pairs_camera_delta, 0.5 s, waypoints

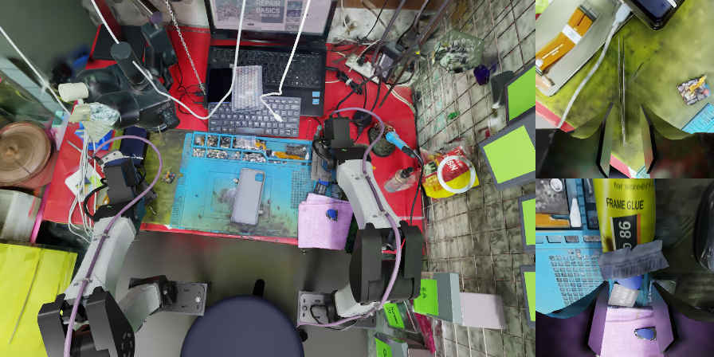R 166 -9 893, 2 -3 100, 100 9 -2, 45. L -356 41 868, -36 -25 90, 82 -54 18, 28. Camera 885, 1 -29 -96

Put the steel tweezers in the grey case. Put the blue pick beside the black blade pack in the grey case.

R: position x=-1 y=+10 z=+20 rotation rx=-0.3 ry=-0.2 rz=-0.2 grip=-1 | L: position x=+0 y=+14 z=+21 rotation rx=+0.0 ry=-0.9 rz=-2.9 grip=+1
